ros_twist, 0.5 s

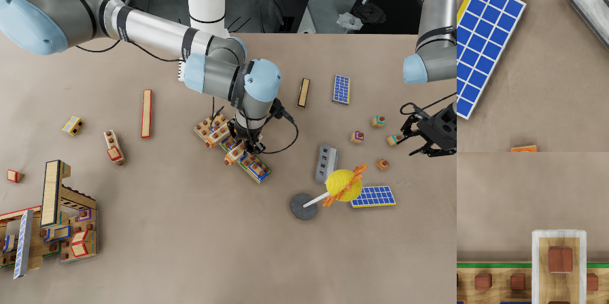R 498 102 90, 0 -1 -100, 78 63 0, 32. L 544 599 152, 0 0 -100, -89 -46 0, 43. Camera 800 5 697, -43 7 -90, 6 100 5

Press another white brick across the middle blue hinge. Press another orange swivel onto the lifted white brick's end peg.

right_twist: {linear: {x: 0.001, y: 0.000, z: -0.008}, angular: {x: 0.00, y: 0.00, z: 0.00}}
right_gripper: {position: 0.000}
left_twist: {linear: {x: 0.000, y: 0.000, z: 0.000}, angular: {x: 0.00, y: 0.00, z: 0.00}}
left_gripper: {position: 0.043}
